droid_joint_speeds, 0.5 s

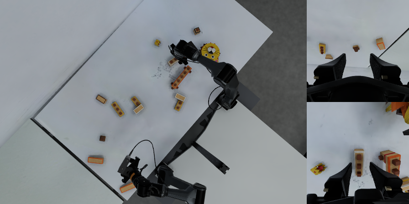R joints 2 111 -88 -3 69 107, 390 -285 55, 0 1 -100, -98 20 1, 50. L joints 31 48 -40 -17 53 28, 213 366 168, 56 10 -82, -18 98 -1, 54. Camera 284 52 1340, 3 -3 -100, -75 -66 0

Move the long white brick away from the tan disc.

[0.00, -0.01, 0.02, -0.01, -0.01, 0.01, 0.51, 0.00, 0.00, 0.00, 0.00, 0.00, 0.00, 0.45]
